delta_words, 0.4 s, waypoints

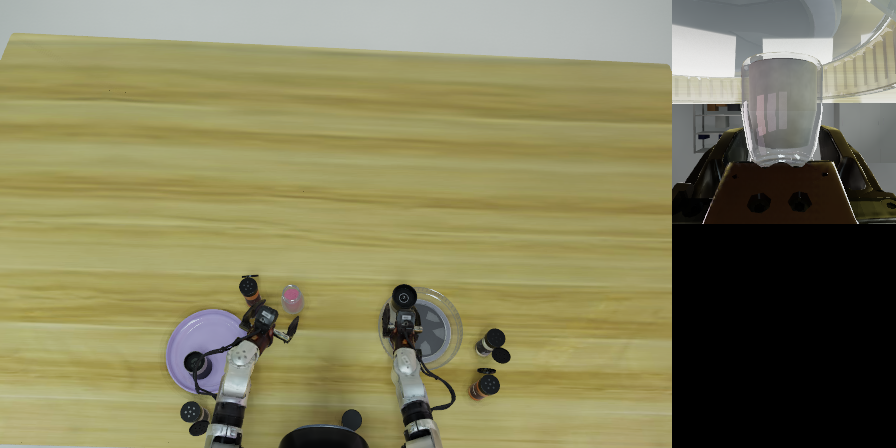R 169 1155 353, 3 39 92, -100 -1 3, 50. L -106 1129 335, 39 48 78, -90 1 44, 78. Camera 1218, 2 90 44, 100 -2 0

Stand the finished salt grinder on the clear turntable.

R right 1 open 12 L right 7 down 9 away 13 tipaway 0 open 1
